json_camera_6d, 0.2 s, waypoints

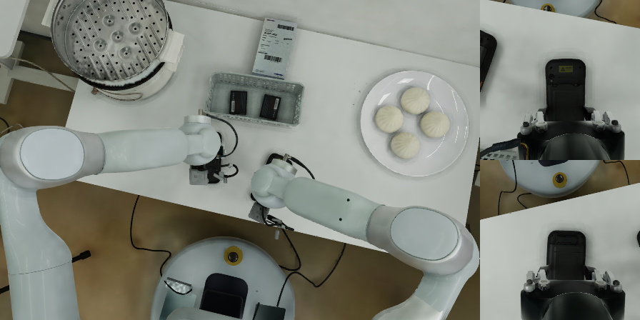R 84 68 1204, 4 5 100, -89 -46 6, 59. L -89 -20 1209, 1 6 100, -100 -4 1, 58. Camera 1233, -1 -13 -99
{"right": {"position": [0.084, 0.068, 1.204], "rotation": [-0.458, 0.888, -0.032, -0.888, -0.456, 0.056], "gripper": 0.059}, "left": {"position": [-0.089, -0.020, 1.209], "rotation": [-0.039, 0.998, -0.057, -0.999, -0.038, 0.014], "gripper": 0.058}}

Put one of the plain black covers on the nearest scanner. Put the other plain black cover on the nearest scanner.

{"right": {"position": [0.085, 0.070, 1.206], "rotation": [-0.458, 0.888, -0.036, -0.888, -0.455, 0.062], "gripper": 0.049}, "left": {"position": [-0.090, -0.019, 1.214], "rotation": [-0.040, 0.997, -0.060, -0.999, -0.040, 0.010], "gripper": 0.047}}
